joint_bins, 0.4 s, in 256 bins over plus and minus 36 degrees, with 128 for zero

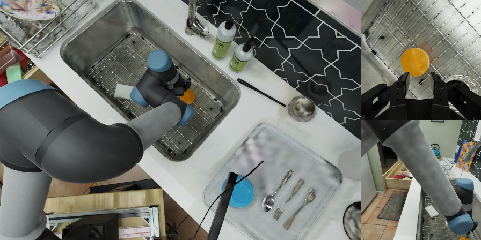R joints -220 -38 94 -154 -101 140, 589 -374 139, 0 -24 -97, 1 97 -24, 35. Camera 243 -350 1055, 22 -2 -98, -8 -100 0

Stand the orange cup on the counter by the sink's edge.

128 130 129 125 128 128 106
